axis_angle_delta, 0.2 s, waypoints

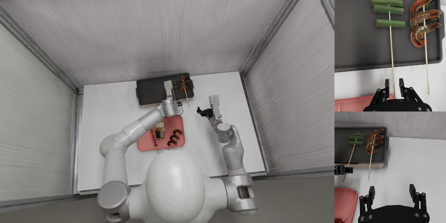R 452 -218 162, 77 13 -63, 16 -99 -1, 71. L 518 -56 76, 40 -20 -90, 8 -96 25, 21. Camera 48 27 1289, 33 -2 -94, -8 -100 -1

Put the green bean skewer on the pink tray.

left position: 0.2 -0.1 -0.9; rotation: 0.29 0.96 -0.03 0.5; gripper: 0.0
